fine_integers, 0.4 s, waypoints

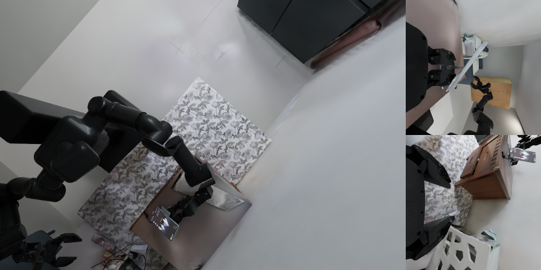R 268 -452 434, 75 29 -59, 36 -93 1, 82. L 532 -36 538, -28 -94 -21, -96 28 1, 11. Camera 463 351 1589, -3 5 -100, 81 59 0
26754,-45194,43363,-26205,-5005,-13354,8240,53191,-3562,53786,11356,-14954,8989,1056

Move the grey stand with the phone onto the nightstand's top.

26754,-45194,43363,-26205,-5005,-13354,8240,54030,-4083,53791,11077,-15047,9013,0
